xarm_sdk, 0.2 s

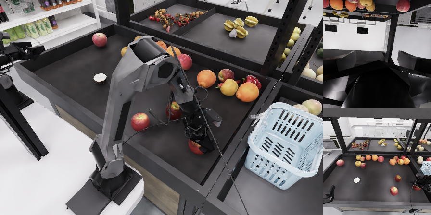R 306 -428 45, 24 -12 -96, 40 92 -1, 72. L 183 312 272, 99 8 -13, -9 99 -8, 86. Camera -153 -583 700, 57 42 -70, 58 -81 0
right.set_servo_cartesian([306.4, -428.4, 45.2, -179.1, 15.5, 156.6])
right.set_gripper_position(710)
left.set_servo_cartesian([182.8, 311.8, 271.8, -149.8, 81.3, -145.2])
left.set_gripper_position(850)

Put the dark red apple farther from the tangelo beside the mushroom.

right.set_servo_cartesian([316.6, -409.6, 81.3, -179.4, 13.1, 159.9])
right.set_gripper_position(648)
